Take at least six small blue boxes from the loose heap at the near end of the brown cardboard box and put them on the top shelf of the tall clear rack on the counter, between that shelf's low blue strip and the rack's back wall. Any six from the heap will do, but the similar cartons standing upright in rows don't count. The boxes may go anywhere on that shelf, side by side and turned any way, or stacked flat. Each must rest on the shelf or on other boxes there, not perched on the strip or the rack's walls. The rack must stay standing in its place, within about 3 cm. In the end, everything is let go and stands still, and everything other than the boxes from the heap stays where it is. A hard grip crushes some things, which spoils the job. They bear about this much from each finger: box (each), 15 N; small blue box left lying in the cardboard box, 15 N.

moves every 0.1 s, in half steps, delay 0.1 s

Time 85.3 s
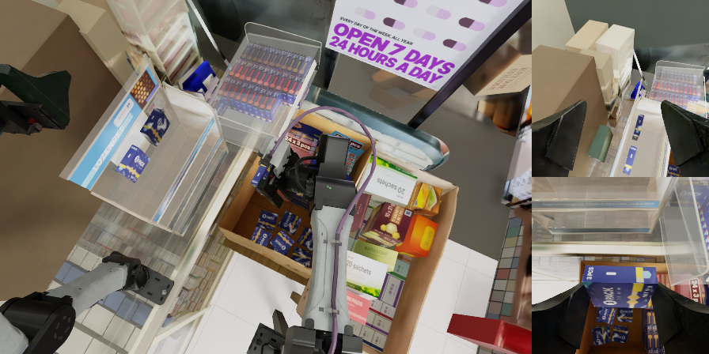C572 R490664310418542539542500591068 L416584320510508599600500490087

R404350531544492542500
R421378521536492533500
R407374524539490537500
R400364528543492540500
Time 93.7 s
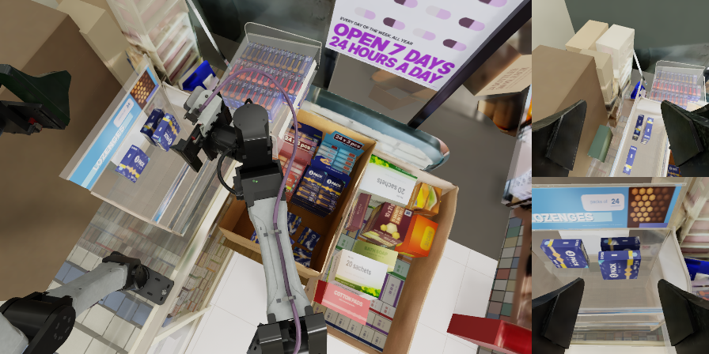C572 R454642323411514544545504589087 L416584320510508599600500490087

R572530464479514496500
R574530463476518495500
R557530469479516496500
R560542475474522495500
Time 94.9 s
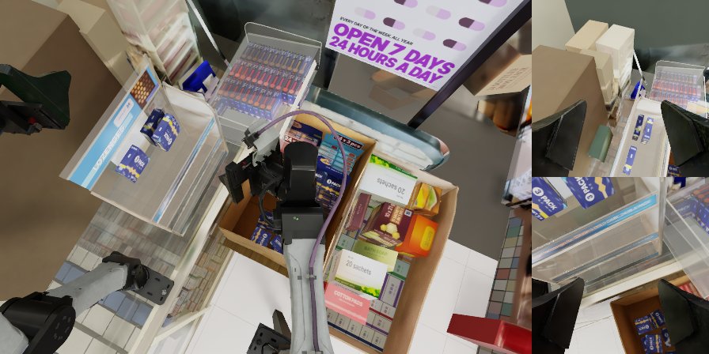C572 R480659310429537560570529565087 L416584320510508599600500490087

R545572482469530497500
R546574484469532497500
R542566485473528498500
R544572484471530496500
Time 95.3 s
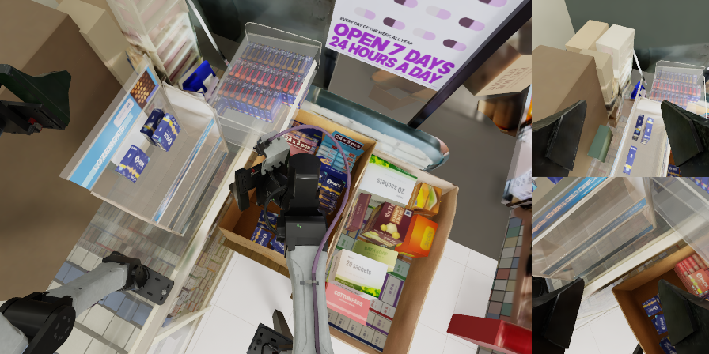C572 R485668306437546562578535553087 L416584320510508599600500490087

R544574484469532497500
R538564486472528496500
R539572483471530496500
R543578482469532497500
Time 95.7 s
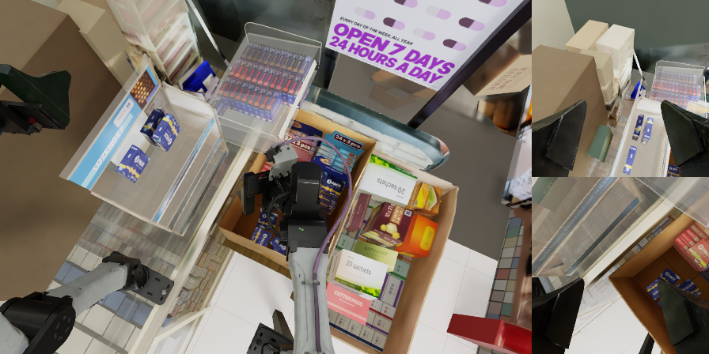C572 R490678304446556563584539537087 L416584320510508599600500490087

R537572484473528498500
R540576485471530496500
R540584485468534495500
R534578488471530496500
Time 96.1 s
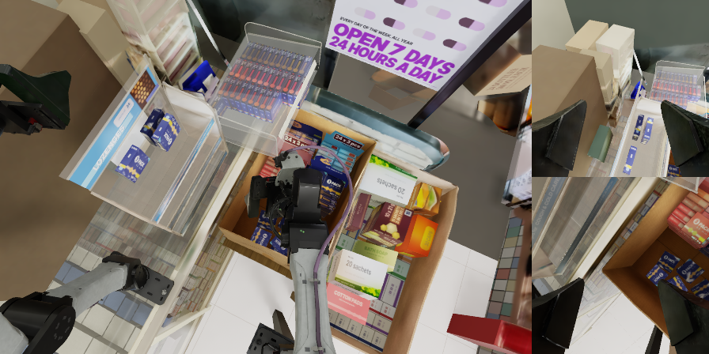C572 R494686301455564562588541522087 L416584320510508599600500490087

R535592484467532497500
R538604486462534496500
R534598486465528497500
R534604486462530496500
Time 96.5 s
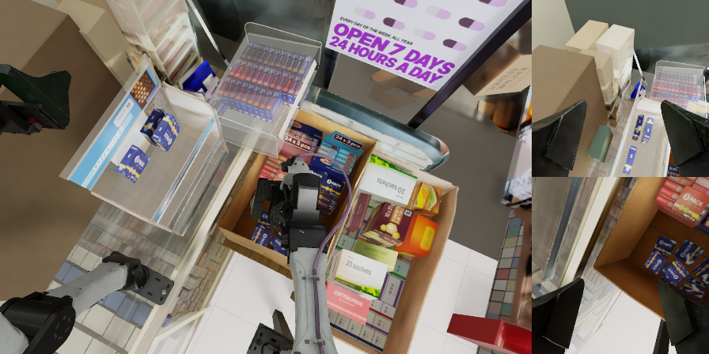C572 R498695299464572559591541505087 L416584320510508599600500490087

R535608484462534496500
R529596483467530497500
R530606479464532496500
R531606483464534496500
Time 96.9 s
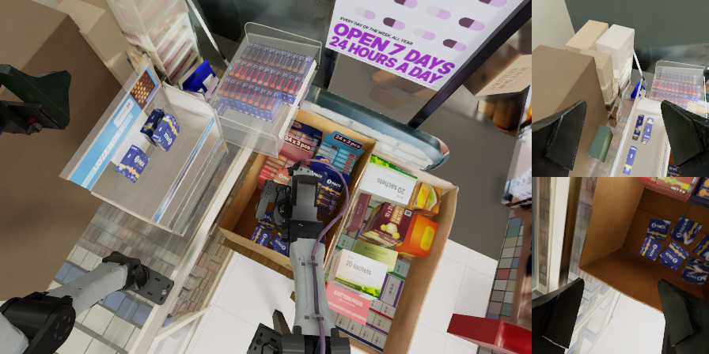C572 R501707296473582551591539486087 L416584320510508599600500490087

R528594488469530497500
R530602485466532495500
R530604485466534495500
R528592488470530494500
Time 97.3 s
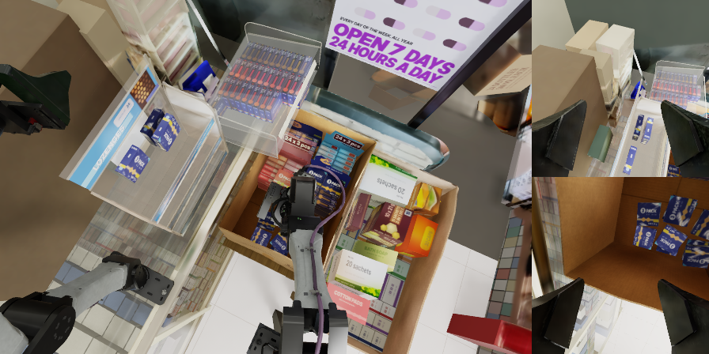C572 R503717294480588542589535471087 L416584320510508599600500490087

R528596486468530495500
R530594489468534495500
R527582494474530493500
R527586492472532494500
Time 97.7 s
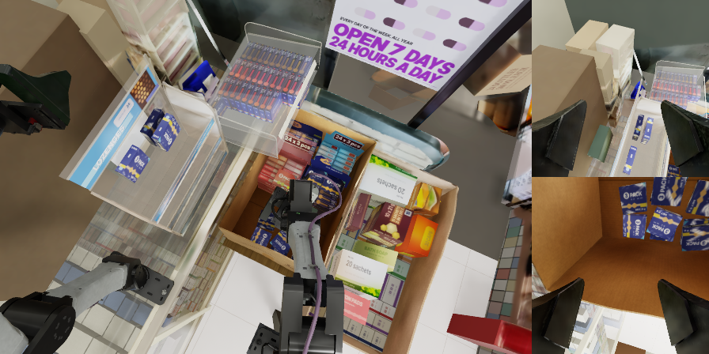C572 R506731291486595529584526453087 L416584320510508599600500490087

R528588490470532492500
R525578493474528493500
R527588482470530492500
R527594472466534493500
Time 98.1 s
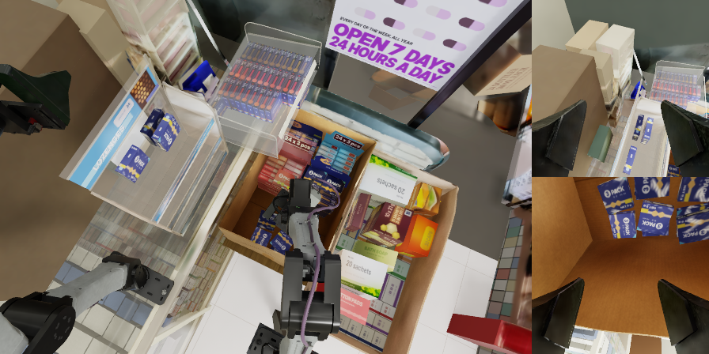C572 R508740290491597521579520442087 L416584320510508599600500490087

R524582476470530494500
R524590468468530495500
R522594460468528493500
R521582465472524494500
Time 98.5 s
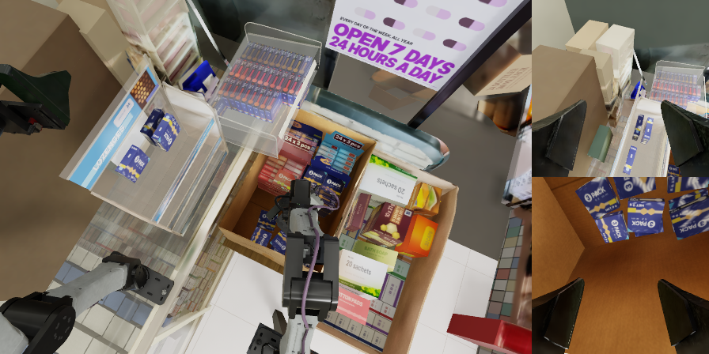C572 R510751289495599510570511429087 L416584320510508599600500490087

R518584461474520493500
R517576466478516494500
R515570474483512496500
R515568476487510497500
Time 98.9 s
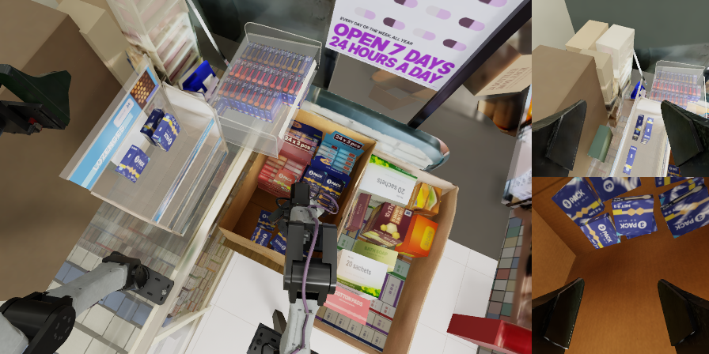C572 R511760285496600502565504424087 L416584320510508599600500490087

R514564481489506496500
R513560483491506496500
R511554483491504496500
R510550481491504496500
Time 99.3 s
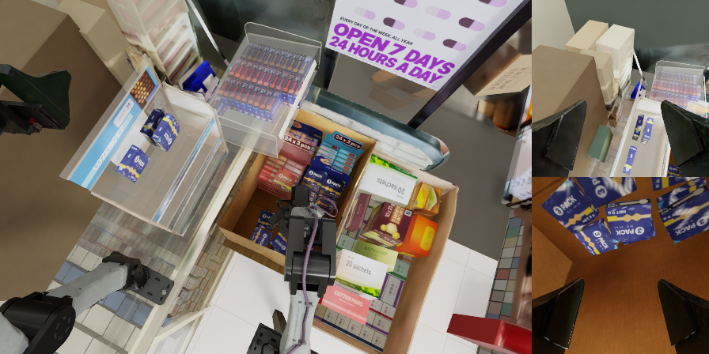C572 R511764285496600501564504423087 L416584320510508599600500490087

R510548481491504496500
R510548481491504496500
R510546479489504496500
R511544477489504496500
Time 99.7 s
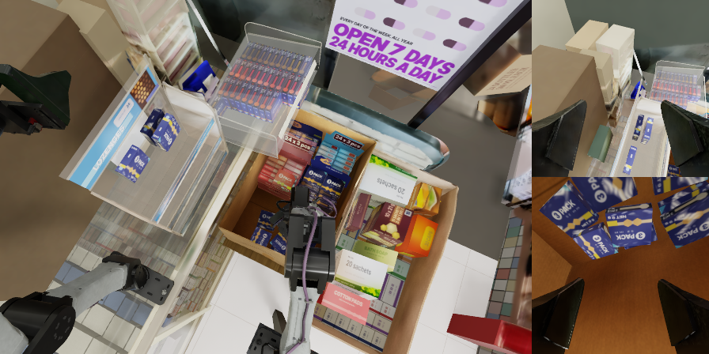C572 R512767285496600502564504423087 L416584320510508599600500490087

R511544477489504496500
R509540477489504496500
R511536475489504496500
R509532476489504496500
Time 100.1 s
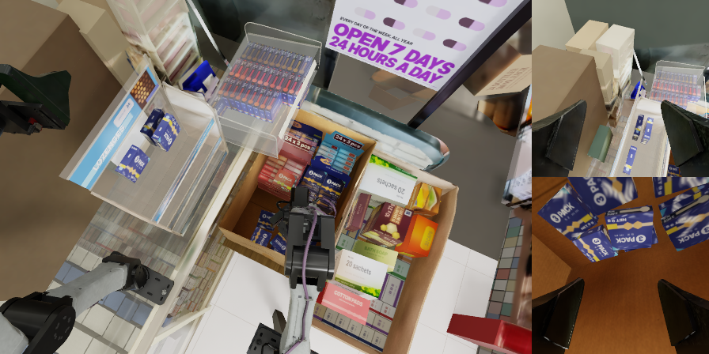C572 R512769285496600502564504423087 L416584320510508599600500490087

R511532475489504496500
R509532476489504496500
R509532476489502496500
R509528476491502498500
R506516482493502497500
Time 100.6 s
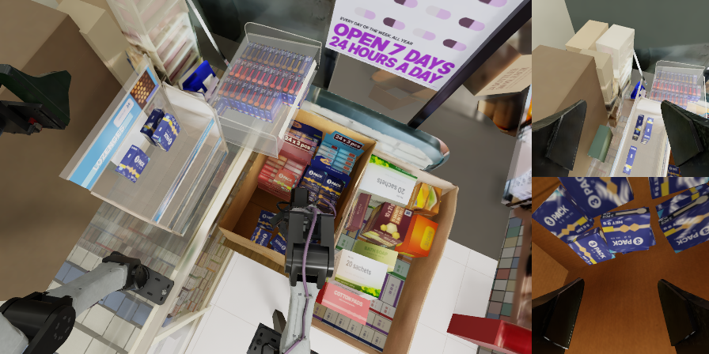C572 R512772283497600498563501422087 L416584320510508599600500490087

R505506493
hold
hold
hold
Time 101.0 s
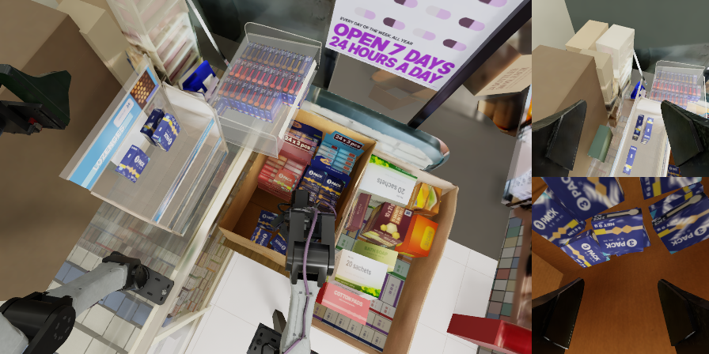C572 R513773282498600497562499422087 L416584320510508599600500490087

hold
R495510495
R492522493
R492530492
R490534494
R491534498502498502500
R492532502
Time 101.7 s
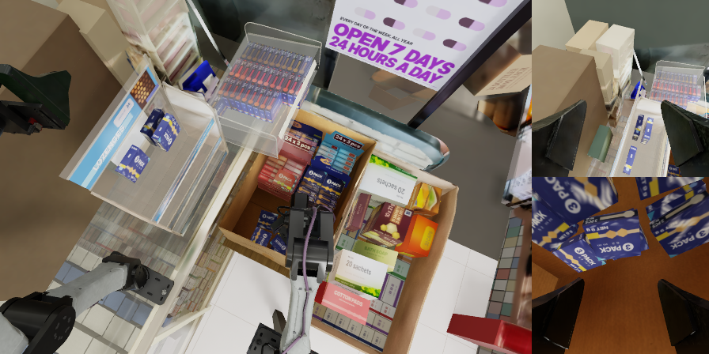C572 R513778280498600496562498421087 L416584320510508599600500490087

R493532506
R492532508
R492532510
R492530508
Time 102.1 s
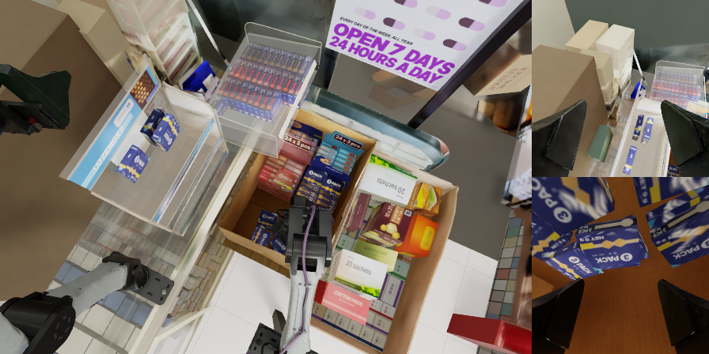C572 R513784279498600496562498421087 L416584320510508599600500490087

R492520508
R492516508
R492514508
R492518508
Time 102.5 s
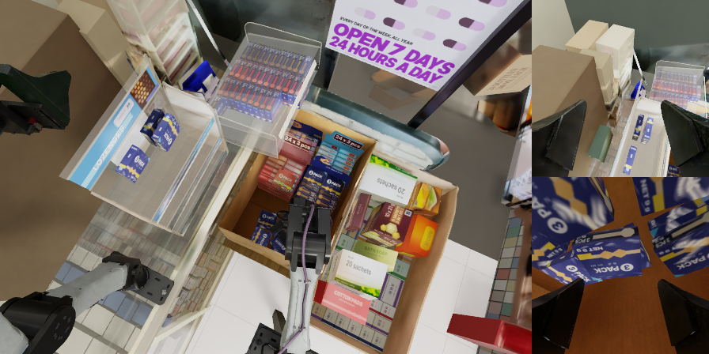C572 R513787279498600496562498421087 L416584320510508599600500490087

R491516504
R493516504
R493514504
R493510506
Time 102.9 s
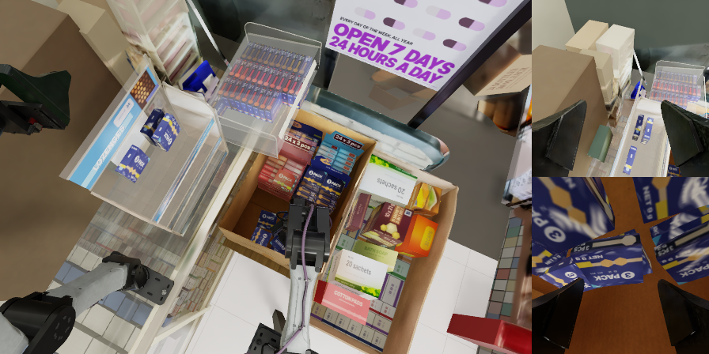C572 R513790279498600497561498421087 L416584320510508599600500490087

R493504504
R493500504
R491500504
R493500504
R493500504
R493500504
R492500502
R492500502
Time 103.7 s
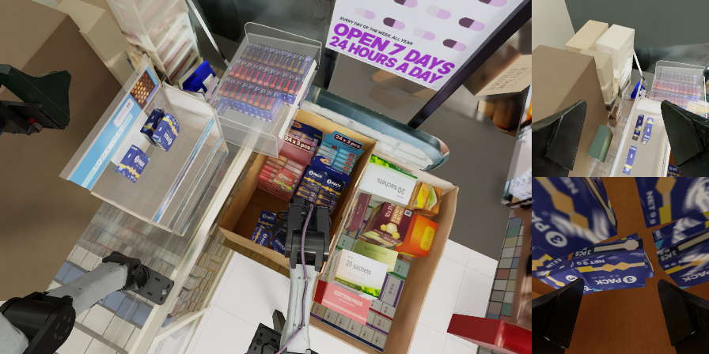C572 R512791280498600497562499421087 L416584320510508599600500490087

R496500499
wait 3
R503500503500496500500
R504502509
R505504511
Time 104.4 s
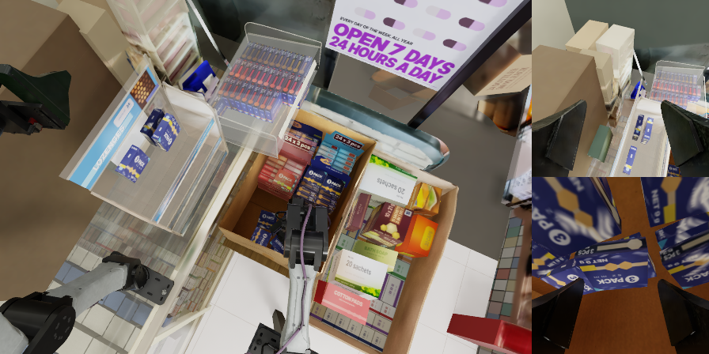C572 R512791281498600498562499422087 L416584320510508599600500490087

R506504507
R504510499496496501500
R505514493494496501500
R504512491494496501500
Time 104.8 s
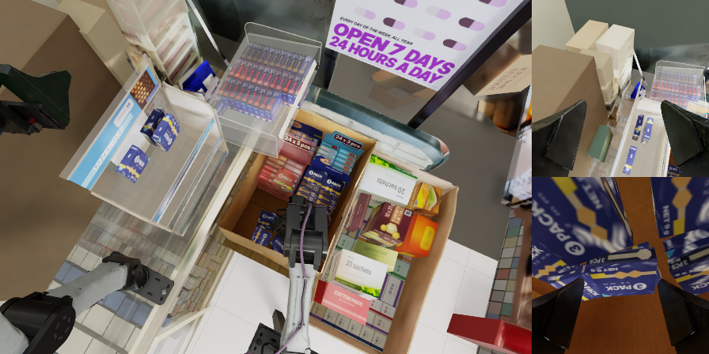C572 R512792284498600500562501422087 L416584320510508599600500490087

R503512487494496501500
R503512487494496501500
R504512489494496501500
R501512487496496501500
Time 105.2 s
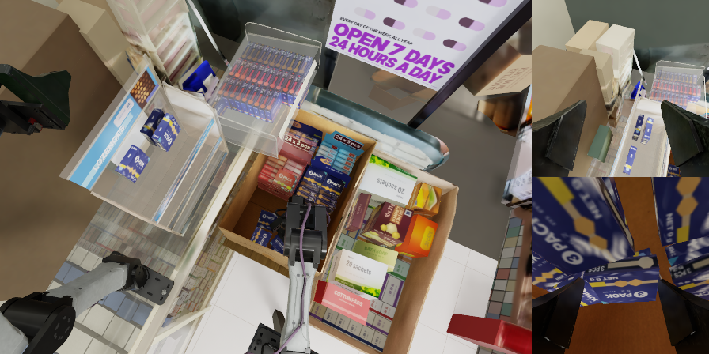C572 R512795284498600499563500422087 L416584320510508599600500490087

R501512487496496501500
R502508489
R505506493
R503502495
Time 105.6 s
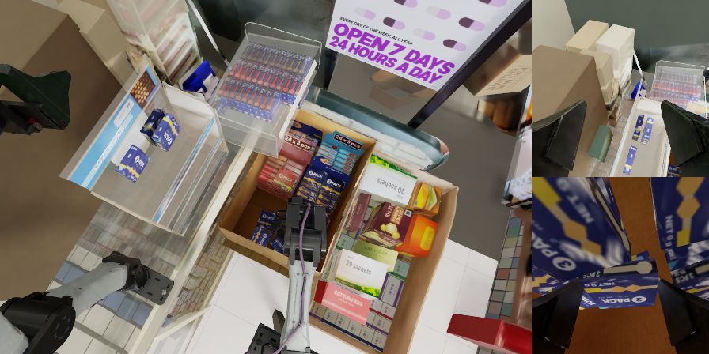C572 R512796283498600498563500422087 L416584320510508599600500490087

R503502495
R503502495
R503502495
R503500495
R503500495
R501500496
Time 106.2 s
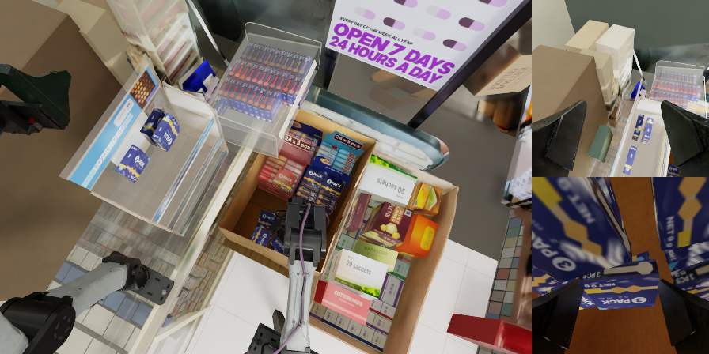C572 R512796283498600498564500423087 L416584320510508599600500490087

hold
hold
hold
R502500498498500498495
R502500498498500498495
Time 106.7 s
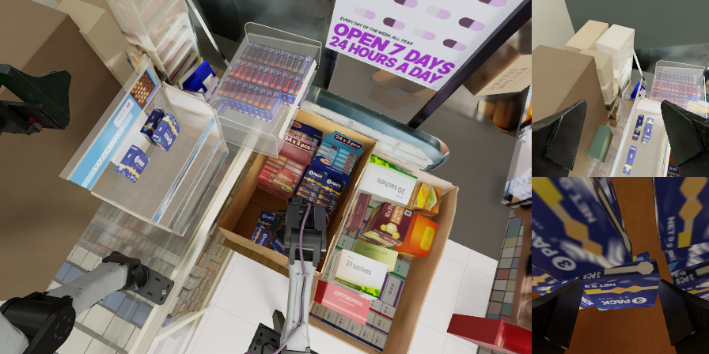C572 R512797283498600498564500424086 L416584320510508599600500490087

R500500498498500500494
R500500498500500500494
R500500498500502500494
R500500500500502500494
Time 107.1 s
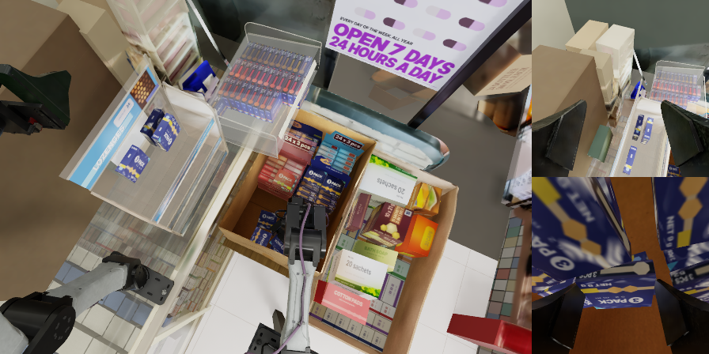C572 R512797282498600497565499424078 L416584320510508599600500490087

R500500500500502500494
R500500500500502500494
R500500500500502500494
R500500500500500500494
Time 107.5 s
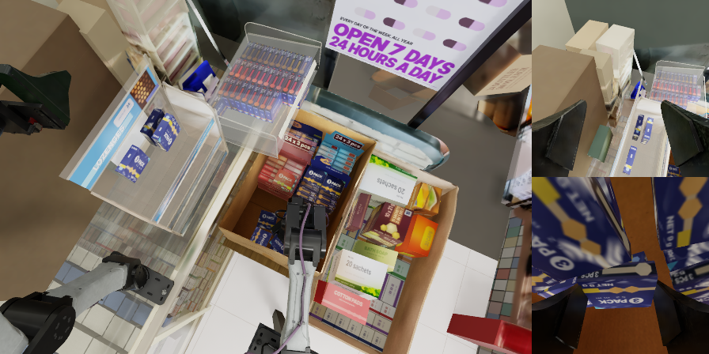C572 R512797282498600497565499424072 L416584320510508599600500490087

R500500500500500500495
R500500500500500500495
R500500500500500500507
hold
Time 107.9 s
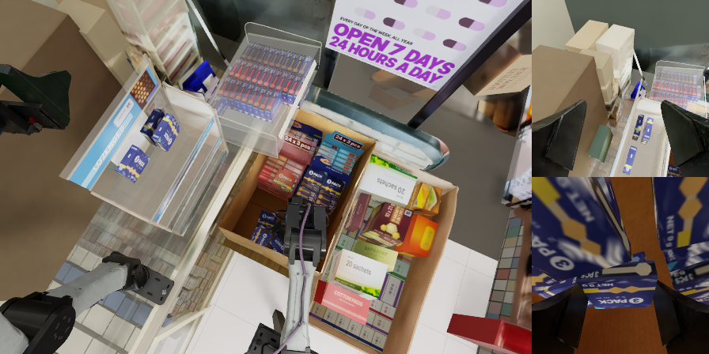C572 R512797282498600497565499424071 L416584320510508599600500490087

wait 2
R500498500
R500498502
R499494506
R500488510
R499468513
R497446515
